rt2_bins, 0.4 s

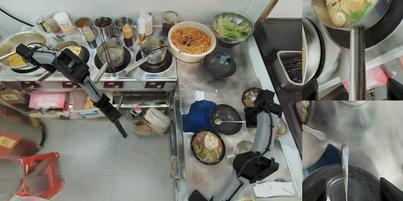R 488 -286 141, 26 -17 -95, -77 -63 -10, 59. L -71 814 175, 22 56 -80, 23 -82 -52, 78. Camera -88 -91 965, 31 31 -90, 70 -72 0

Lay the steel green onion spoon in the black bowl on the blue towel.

0 128 128 129 128 128 128 102 128 128 128 128 128 128 53
